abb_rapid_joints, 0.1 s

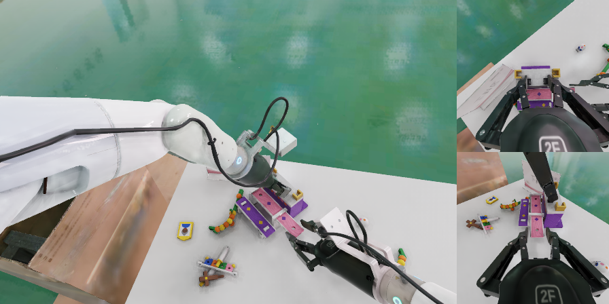R joints 55 -66 -57 60 -83 -25 25, 520 33 71, 49 66 -57, 80 -61 -2, 45. L joints -103 74 122 -43 58 32 -68, 618 94 108, 41 -31 -86, -60 -80 0, 50. Camera 226 41 719, 59 27 -76, 29 -95 -12
T_ROB_R: MoveAbsJ [55.3,-66.2,-56.7,60.4,-82.5,-24.9,25.2], vmax, fine, tool0;
T_ROB_R: g_MoveTo 45.2;
T_ROB_L: MoveAbsJ [-103.1,74.0,121.6,-42.7,57.6,31.7,-67.7], vmax, fine, tool0;
T_ROB_L: g_MoveTo 50.0;

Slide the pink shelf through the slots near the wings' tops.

T_ROB_R: g_MoveTo 40.6;
T_ROB_L: MoveAbsJ [-103.1,74.0,121.6,-42.7,57.6,31.6,-67.8], vmax, fine, tool0;
T_ROB_L: g_MoveTo 33.9;
